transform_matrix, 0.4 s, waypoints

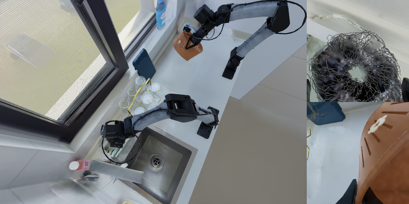R 312 -109 176, 48 42 -77, 6 -89 -45, 6. L 443 572 42, 51 25 -82, 43 -90 -1, 98. Camera 124 560 818, 27 -33 -91, -87 -49 -8
right matrix: 0.875 0.060 0.481 0.312 -0.169 -0.892 0.419 -0.109 0.454 -0.448 -0.770 0.176; gripper: 0.006
left matrix: 0.743 0.432 0.511 0.443 0.350 -0.902 0.254 0.572 0.570 -0.010 -0.821 0.042; gripper: 0.098

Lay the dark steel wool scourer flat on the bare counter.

right matrix: 0.680 -0.116 0.724 0.332 -0.551 -0.733 0.399 -0.071 0.484 -0.671 -0.562 0.205; gripper: 0.000
left matrix: 0.741 0.427 0.518 0.457 0.350 -0.904 0.245 0.579 0.573 0.000 -0.819 0.019
